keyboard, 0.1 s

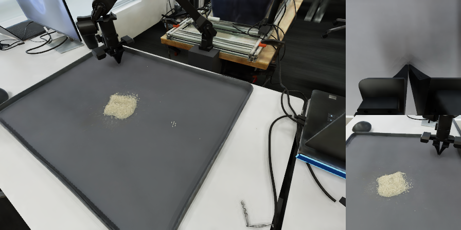R -296 437 749, -4 100 5, 75 0 66, 0. Camera 457, -6 75 66, 100 7 0

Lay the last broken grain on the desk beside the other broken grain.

> d1 r5 s1
